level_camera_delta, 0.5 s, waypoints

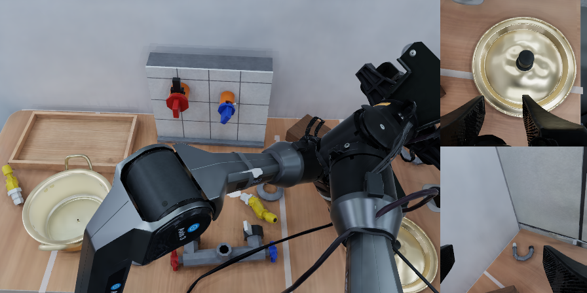R 287 388 403, 66 36 66, 57 32 -75, 92. L 252 629 346, 48 87 2, 11 -4 -99, 40. Camera 702, 0 77 64, 100 0 0

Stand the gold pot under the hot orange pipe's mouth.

R500500500500500500500 L326492547494427518501
